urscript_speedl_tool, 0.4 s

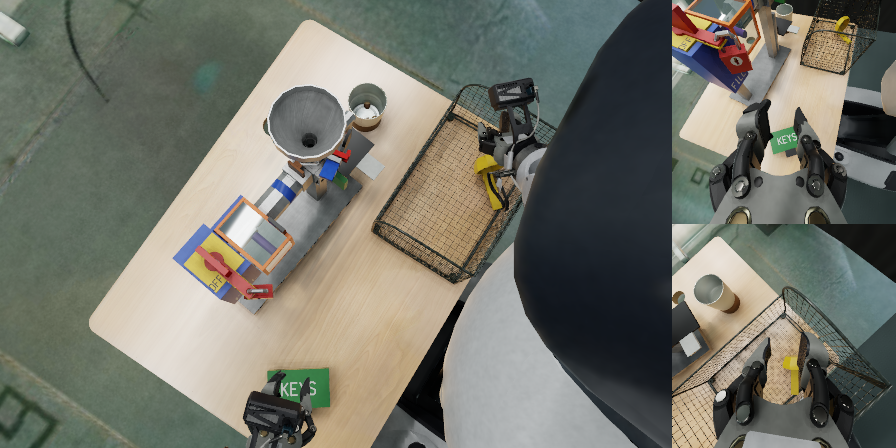R 284 948 378, -22 67 71, 97 7 24, 37. L -65 856 -69, 18 51 84, 97 4 -24, 29. Camera 1107, 0 98 20, 100 0 0

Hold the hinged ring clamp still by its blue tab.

speedl(in_tool([0.019, -0.056, -0.018, 0.28, -0.14, 0.15]), a=5) # right
rq_move(175) # right
speedl(in_tool([0.083, -0.001, 0.079, -0.07, -0.04, 0.07]), a=5) # left
rq_move(192) # left
